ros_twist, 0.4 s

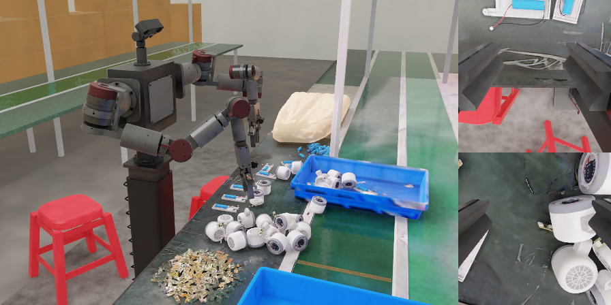R 463 -150 107, 18 -3 -98, 50 -86 11, 75. L 335 355 139, 7 1 -100, 1 -100 -1, 51. Camera 932 -1681 863, -32 88 -34, 94 34 0

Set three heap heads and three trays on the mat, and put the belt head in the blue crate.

right_twist: {linear: {x: 0.031, y: -0.107, z: -0.052}, angular: {x: -0.49, y: 0.11, z: 0.42}}
right_gripper: {position: 0.076}
left_twist: {linear: {x: 0.000, y: 0.000, z: 0.000}, angular: {x: 0.00, y: 0.00, z: 0.00}}
left_gripper: {position: 0.053}
